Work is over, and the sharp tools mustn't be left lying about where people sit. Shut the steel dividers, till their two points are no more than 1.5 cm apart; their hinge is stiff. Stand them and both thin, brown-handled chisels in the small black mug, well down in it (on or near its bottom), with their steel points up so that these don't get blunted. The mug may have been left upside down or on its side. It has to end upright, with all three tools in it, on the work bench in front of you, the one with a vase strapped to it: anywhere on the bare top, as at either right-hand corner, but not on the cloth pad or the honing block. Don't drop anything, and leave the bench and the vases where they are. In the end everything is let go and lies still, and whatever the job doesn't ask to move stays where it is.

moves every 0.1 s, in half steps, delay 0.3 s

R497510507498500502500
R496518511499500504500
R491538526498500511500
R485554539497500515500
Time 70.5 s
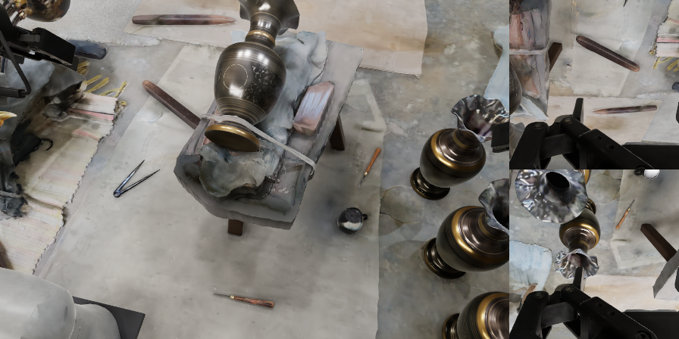C559 R592601315510589544402501519088e546554174 L421598356513587547402503522088e399555207

R479572551493500520500
R476584557492500522500
R476580557491500520500
R476582557487502519500
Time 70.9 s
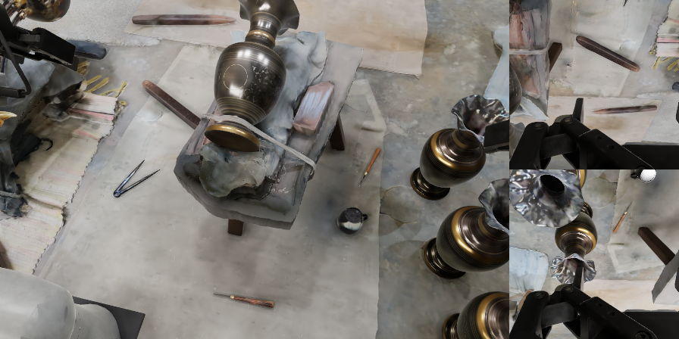C559 R590606319506591541402497519088e548550178 L421598356513587547402503522088e399555207

R476582555485504517500
R476582557483506515500
R483558550488506510500
R485560550485506509500
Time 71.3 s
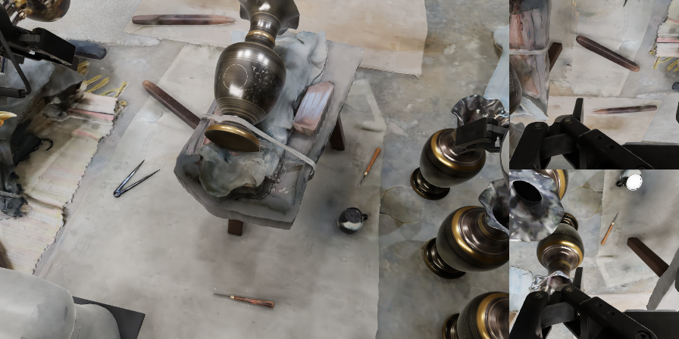C559 R587619325497594535402490519088e554541189 L421598356513587547402503522088e399555207

R481564550483508507500
R477574553479508508500
R480560546483506505500
R478566545482508503500
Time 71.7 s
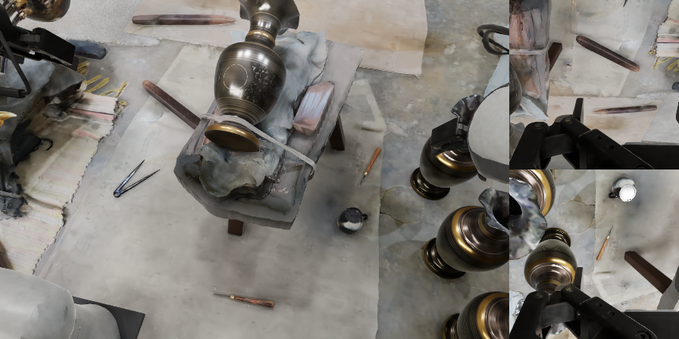C559 R584630330494596527403488522088e558533203 L421598356513587547402503522088e399555207

R477570543482510501500
R473580544480512502500
R476564537484510501500
R476568535486510501500
